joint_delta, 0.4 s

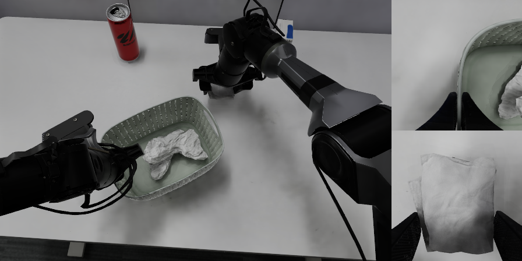R joints 30 134 -112 0 60 21, 445 -37 65, 17 14 -98, 17 -98 -11, 63. L joints -51 78 -41 26 48 -96, 212 158 123, 34 5 -94, 51 -85 14, 3. Camera 24 -12 678, 45 3 -89, 8 -100 0

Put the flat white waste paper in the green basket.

R501482494510506503460 L500500500500500500497
